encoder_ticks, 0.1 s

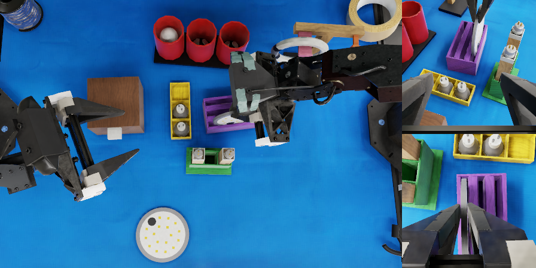R joints -4 -6 36 15 26 -22, 7 -67 128, -7 56 -83, 99 11 -1, 5. L joints -34 -20 52 86 49 -113, -46 116 213, 34 -85 -40, -93 -37 0, 59. Camera -145 21 757, 17 -4 -98, -1 -100 4
2006,1985,2463,2222,2347,1794,5,1666,1821,2635,3021,2608,763,59

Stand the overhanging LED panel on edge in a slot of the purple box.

2015,1997,2472,2209,2322,1811,0,1666,1821,2635,3021,2608,763,60
